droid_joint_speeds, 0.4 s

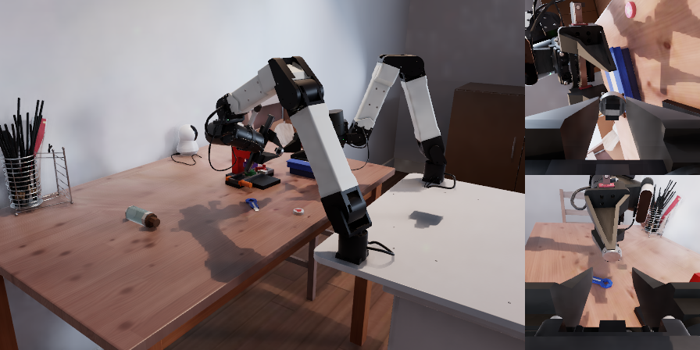R joints 33 111 39 61 -32 -13, 333 30 127, 41 90 -13, 91 -39 12, 47. L joints -12 120 93 -69 65 18, 344 71 141, -24 -88 -42, 26 36 -90, 24. Camera -343 1109 502, 55 -77 -33, -81 -58 1

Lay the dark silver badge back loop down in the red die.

[-0.01, 0.00, 0.01, -0.01, -0.02, 0.00, 0.46, 0.00, 0.00, 0.00, 0.00, 0.00, -0.01, 1.00]
